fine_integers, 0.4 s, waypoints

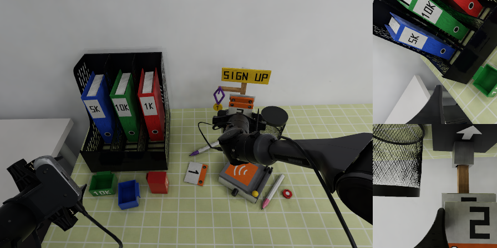R 481 -118 115, 86 -24 -44, 25 97 -5, 71. L 232 285 210, 84 -2 -54, -47 -52 -71, 69. Camera 23 24 591, 67 4 -74, 0 -100 -5
48063,-11840,11523,2225,20238,-2083,7147,23241,28512,20991,-21031,11973,-11571,6928

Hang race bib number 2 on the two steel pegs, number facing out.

48757,-12075,11348,2177,20298,-2186,6554,23241,28532,20994,-21019,11967,-11553,6892
